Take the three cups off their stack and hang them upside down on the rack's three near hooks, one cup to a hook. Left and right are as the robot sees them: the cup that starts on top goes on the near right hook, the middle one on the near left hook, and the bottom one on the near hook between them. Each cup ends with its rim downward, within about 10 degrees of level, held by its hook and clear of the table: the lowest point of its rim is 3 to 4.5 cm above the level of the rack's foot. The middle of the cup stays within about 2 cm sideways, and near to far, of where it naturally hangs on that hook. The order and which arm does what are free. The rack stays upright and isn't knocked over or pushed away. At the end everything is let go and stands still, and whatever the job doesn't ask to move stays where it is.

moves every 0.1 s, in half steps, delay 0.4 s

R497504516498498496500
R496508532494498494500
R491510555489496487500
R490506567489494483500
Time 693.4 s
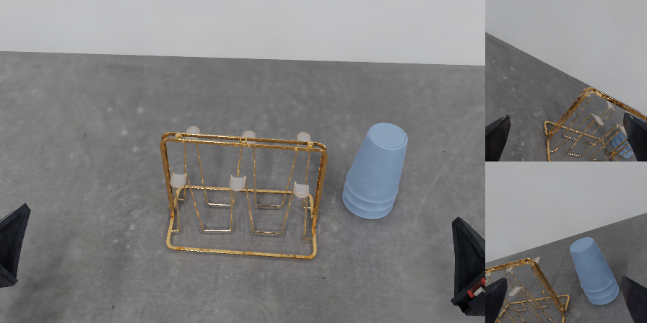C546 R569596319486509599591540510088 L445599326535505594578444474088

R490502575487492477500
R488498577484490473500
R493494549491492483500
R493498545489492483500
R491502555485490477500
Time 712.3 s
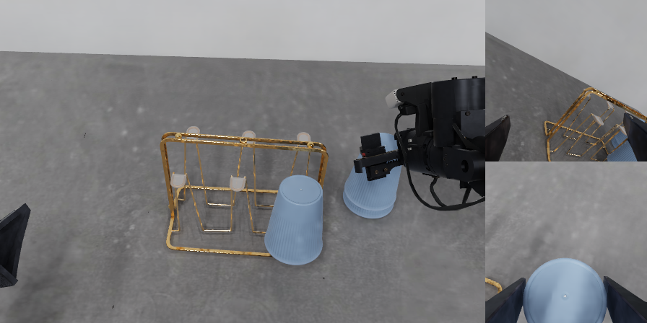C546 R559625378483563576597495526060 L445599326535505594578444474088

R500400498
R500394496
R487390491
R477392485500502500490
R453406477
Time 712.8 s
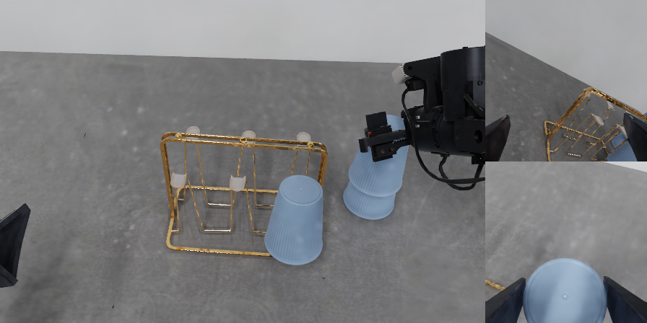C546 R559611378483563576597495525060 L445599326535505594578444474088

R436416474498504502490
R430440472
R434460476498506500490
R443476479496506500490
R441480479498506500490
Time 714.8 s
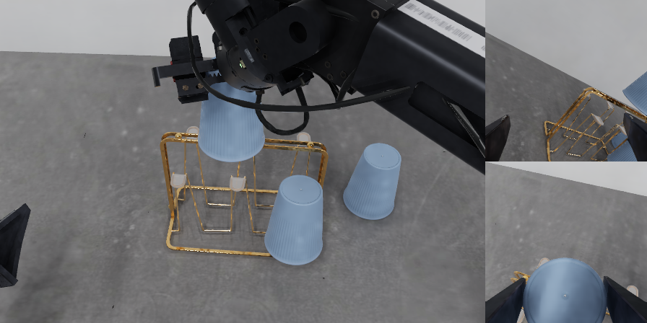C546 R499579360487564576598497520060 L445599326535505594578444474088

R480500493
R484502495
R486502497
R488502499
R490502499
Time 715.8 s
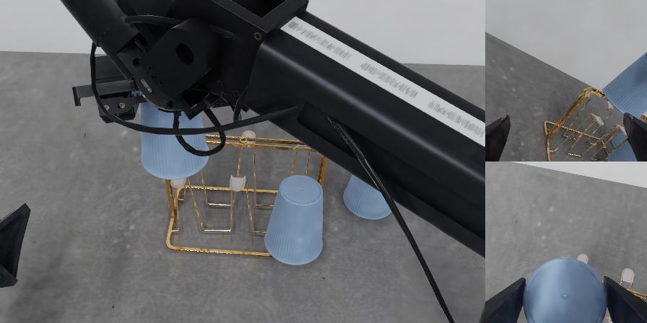C546 R485581356488564576598497519060 L445599326535505594578444474088

R504498502
R504500502
hold
hold
hold
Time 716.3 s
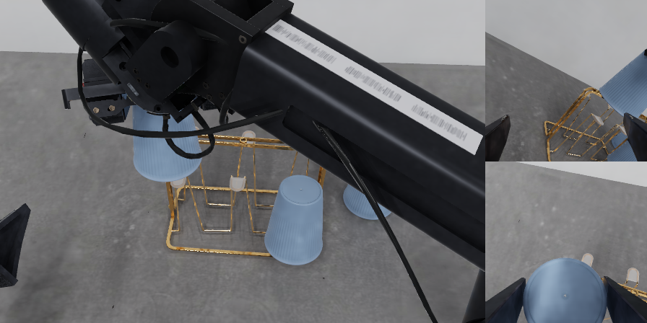C546 R484581356488564576598497518060 L445599326535505594578444474088

hold
R496520498
R492540494
R492558496
R494560502
R496540506502502506490
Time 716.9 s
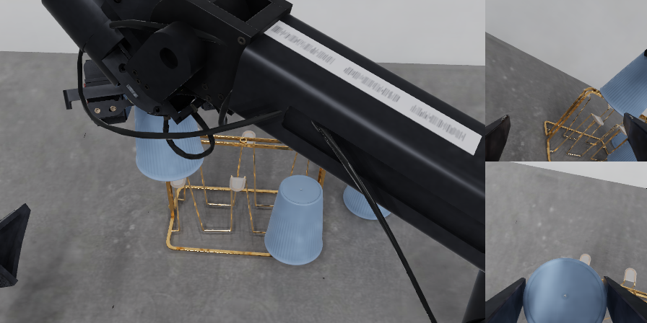C546 R484583356489564576598495518060 L445599326535505594578444474088

R497540510502502506490
R497552510504502506490
R497560510
R497550510
R497538510
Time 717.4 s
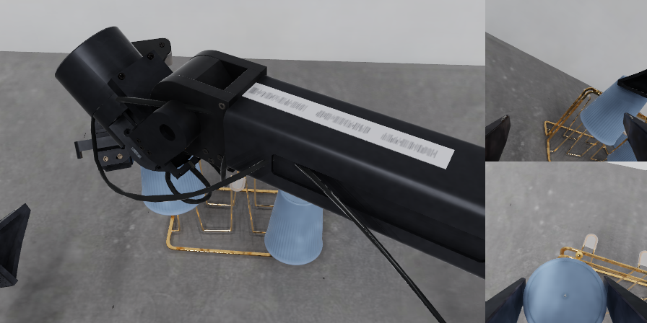C546 R483597355490565576598495518060 L445599326535505594578444474088

R498534508
R498528508
R496520508
R496518506
R496516504
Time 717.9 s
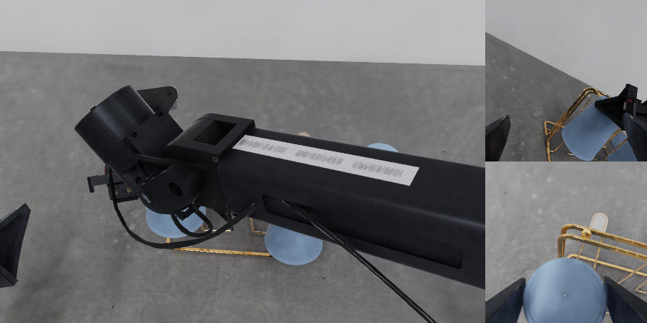C546 R483612356490564576598495517060 L445599326535505594578444474088

R498516502
R498516502
R498516502
R496516502
R496510504
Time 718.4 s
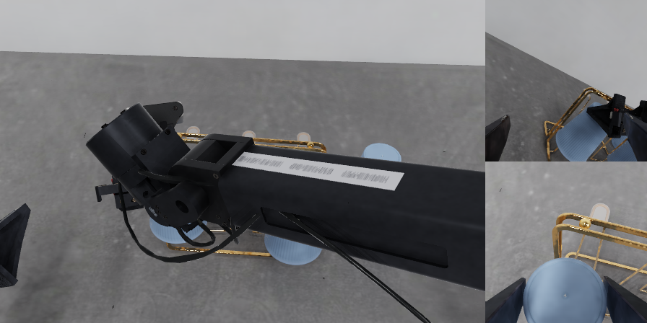C546 R483616357490563577599496516060 L445599326535505594578444474088

R498506502
hold
hold
hold
hold
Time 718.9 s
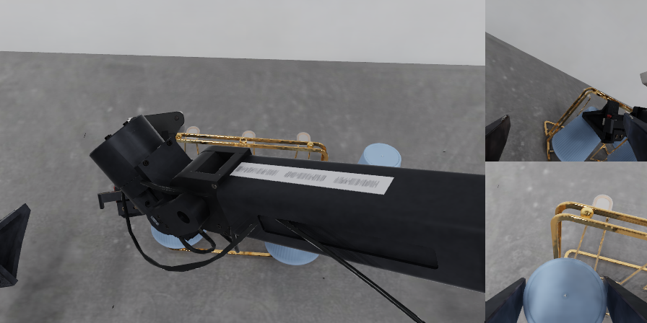C546 R483619357490563577599496516060 L445599326535505594578444474088

hold
hold
hold
hold
R498500500500498500520
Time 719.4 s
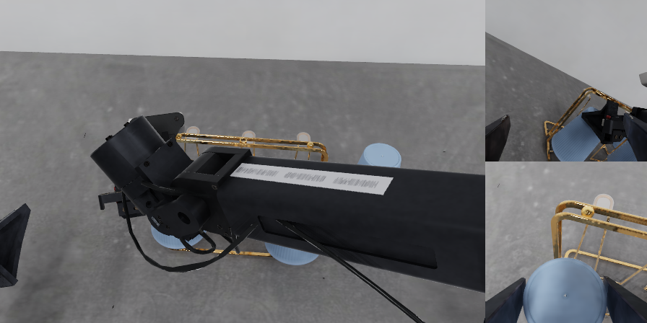C546 R483619357490563577599496516060 L445599326535505594578444474088

R498500500500500500520
R500500500498500500517
hold
hold
hold
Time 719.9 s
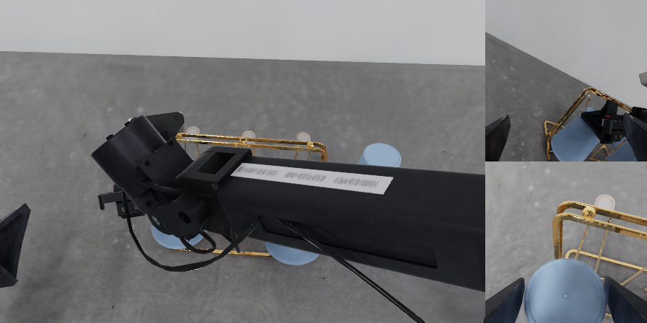C546 R483619357489563577598496517076 L445599326535505594578444474088

hold
R500482500
R500464500
R510442495
R521428489
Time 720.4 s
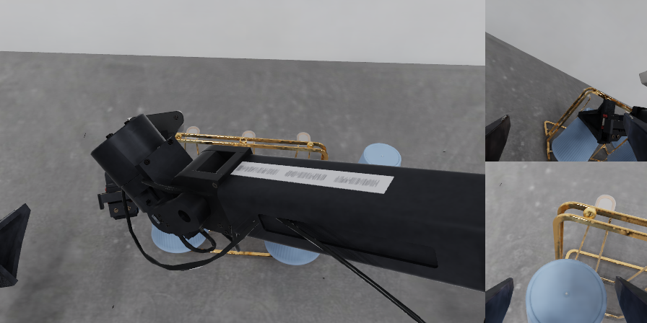C546 R483619357489564576598496517078 L445599326535505594578444474088

R543434483500498500500
R559452479
R565466478500496498500
R567476482500494498500
R571480484500494498500
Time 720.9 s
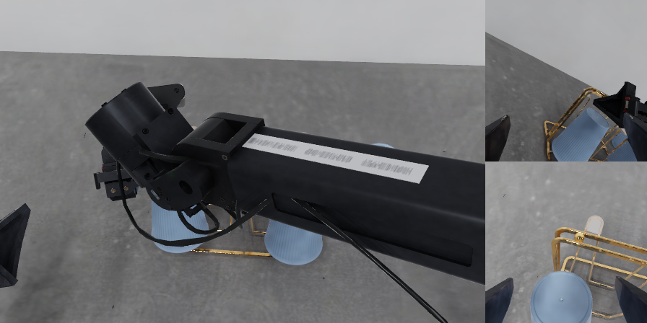C546 R486606355488563576598497518078 L445599326535505594578444474088

R571482488502494498500
R572484492502494500500
R572488496502492500500
R572490498502492500500
R570494502502492500500
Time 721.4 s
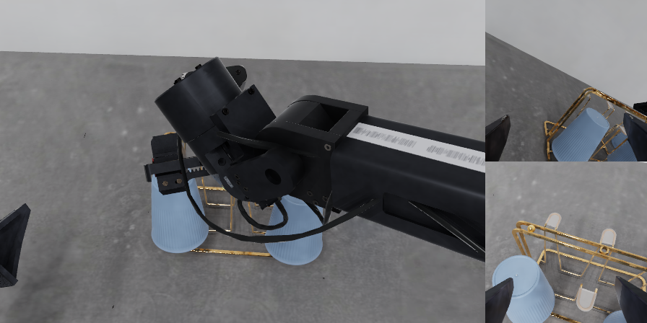C546 R503600351487564576598496520078 L445599326535505594578444474088

R570498506502492500500
R569500508504492500500
R567504512504492500500
R567506516504490502500
R565508518502490500500
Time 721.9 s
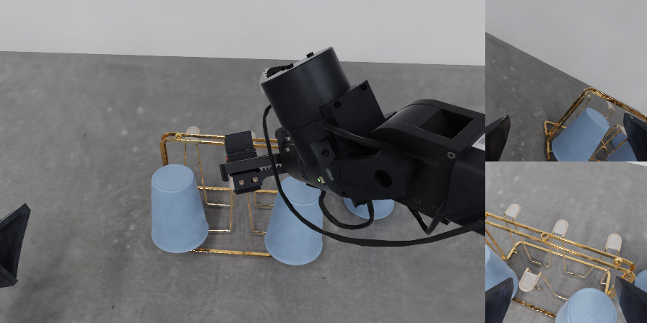C546 R521600351485564575597496523078 L445599326535505594578444474088

R563510522504490500500
R560514525504490500500
R560516527504492500500
R554520531504492500500
R552526535504490500500
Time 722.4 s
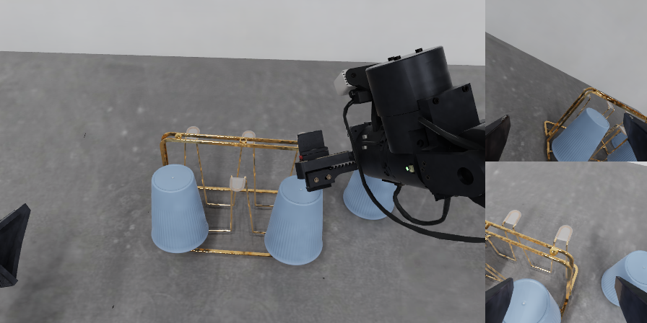C546 R539603355482564574596496526078 L445599326535505594578444474088

R550530535504490500500
R540530536504492500500
R528530534506492500500
R520528529504494500500
R515520523504494500500
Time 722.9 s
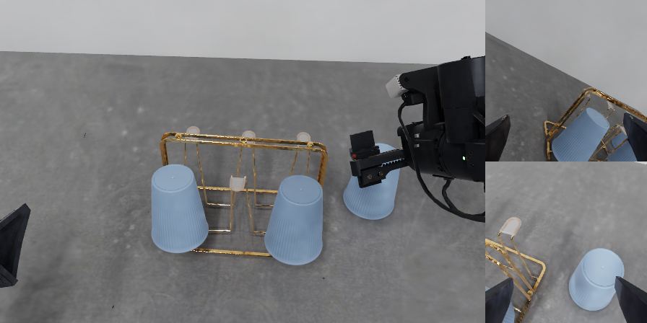C546 R554610363481565574596496529078 L445599326535505594578444474088

R511512519504496500500
R505512516504496500500
R499512512
R499512510
R498510508
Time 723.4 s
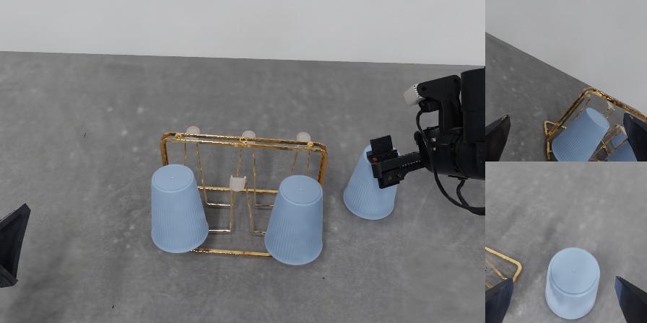C546 R560617369479565573595496531078 L445599326535505594578444474088

R498510508
R498510508
R498508508
R498502506
R496498504
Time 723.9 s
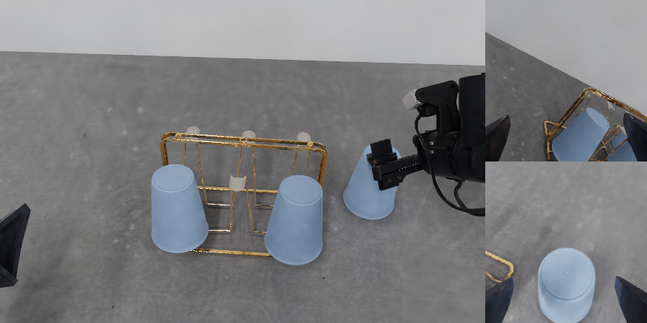C546 R560620371479564573595495531078 L445599326535505594578444474088

R496498502
R496496502
R496498500
R496498500
hold
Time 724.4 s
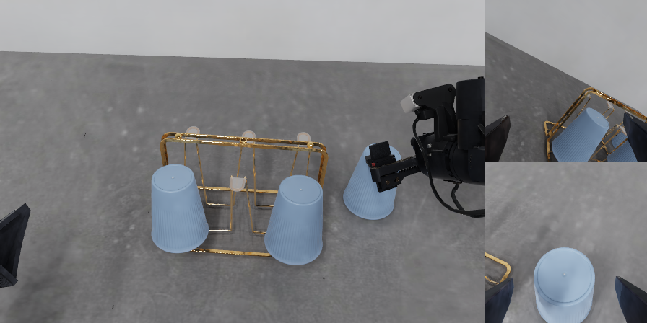C546 R561622372479564574595495531078 L445599326535505594578444474088

hold
hold
hold
R497512510
R495524516
R495530518
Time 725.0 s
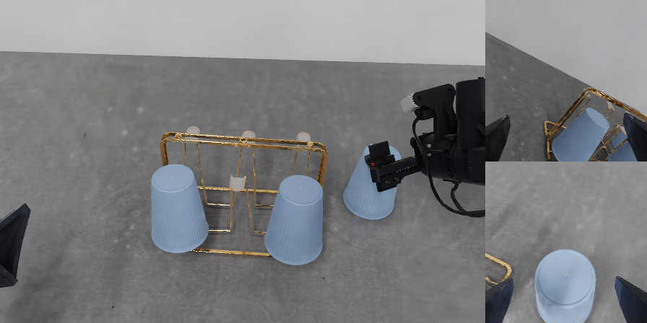C546 R560622372478564574595495532078 L445599326535505594578444474088

R497518512
R497512510
R497514510
R499516512
R499514512
R499514510
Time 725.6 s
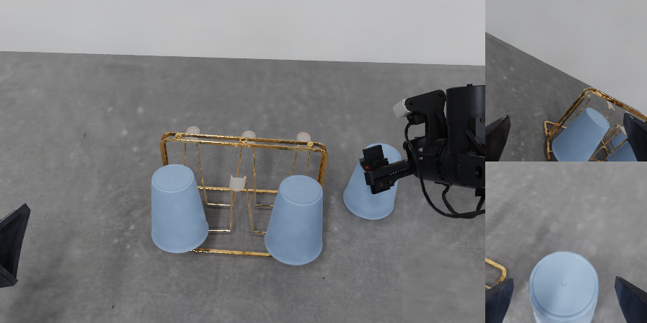C546 R559626375478563574594495533078 L445599326535505594578444474088

R499512512
R499510510
R500506508
R500500504
R502500504
